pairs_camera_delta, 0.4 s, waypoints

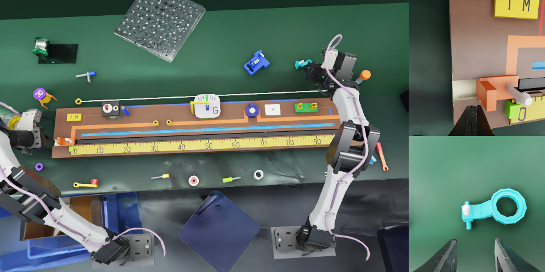R 408 -261 1140, -25 -47 85, 91 18 37, 30. L -551 9 1031, 23 0 97, 97 -11 -23, 0. Camera 1084, 0 -27 -96

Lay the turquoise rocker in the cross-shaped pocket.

R: position x=-4 y=-13 z=-6 rotation rx=+3.6 ry=-0.6 rz=-1.6 grip=-1 | L: position x=+0 y=+0 z=+0 rotation rx=-0.3 ry=+0.1 rz=+0.0
